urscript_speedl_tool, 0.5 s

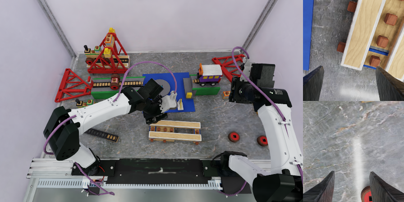R 345 642 377, 8 77 64, 99 -1 -11, 37. L -8 740 331, 47 87 12, 19 3 -98, 55. Camera 850, -3 87 49, 100 3 0

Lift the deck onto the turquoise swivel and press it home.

speedl(in_tool([-0.003, 0.000, 0.000, 0.01, 0.00, 0.00]), a=5) # right
rq_move(144) # right
speedl(in_tool([0.033, 0.013, 0.049, -0.13, 0.00, 0.21]), a=5) # left
rq_move(92) # left
